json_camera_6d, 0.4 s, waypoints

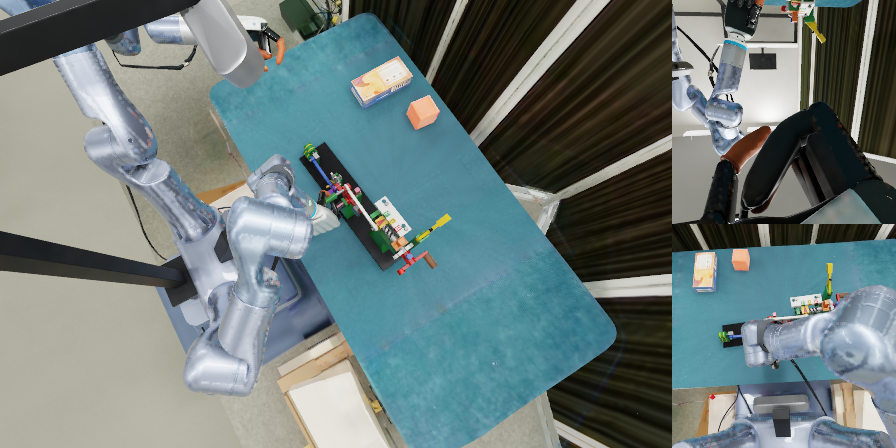R -18 -70 921, 49 -69 53, 42 72 55, 15, tips -34 96 110, -57 111 137, -43 77 79, -57 76 66, -73 78 56. L -145 -359 755, 59 79 -16, 81 -57 13, 24, tips 13 95 118, 35 122 141, 30 83 80, 44 81 69, 59 84 56. Camera 1051, 0 -24 -97
{"right": {"position": [-0.018, -0.070, 0.921], "rotation": [0.763, 0.051, -0.644, 0.418, 0.721, 0.553], "gripper": 0.015, "thumb": [-0.034, 0.096, 0.110], "index": [-0.057, 0.111, 0.137], "middle": [-0.043, 0.077, 0.079], "ring": [-0.057, 0.076, 0.066], "little": [-0.073, 0.078, 0.056]}, "left": {"position": [-0.145, -0.359, 0.755], "rotation": [-0.012, 0.210, 0.978, 0.810, -0.571, 0.132], "gripper": 0.024, "thumb": [0.013, 0.095, 0.118], "index": [0.035, 0.122, 0.141], "middle": [0.030, 0.083, 0.080], "ring": [0.044, 0.081, 0.069], "little": [0.059, 0.084, 0.056]}}

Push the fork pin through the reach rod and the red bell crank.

{"right": {"position": [-0.015, -0.070, 0.920], "rotation": [0.762, 0.052, -0.646, 0.420, 0.719, 0.554], "gripper": 0.000, "thumb": [-0.034, 0.096, 0.110], "index": [-0.057, 0.110, 0.137], "middle": [-0.043, 0.077, 0.079], "ring": [-0.057, 0.076, 0.066], "little": [-0.073, 0.078, 0.056]}, "left": {"position": [-0.145, -0.359, 0.755], "rotation": [-0.011, 0.209, 0.978, 0.811, -0.569, 0.131], "gripper": 0.028, "thumb": [0.013, 0.095, 0.118], "index": [0.035, 0.121, 0.141], "middle": [0.030, 0.083, 0.080], "ring": [0.044, 0.081, 0.069], "little": [0.059, 0.084, 0.056]}}
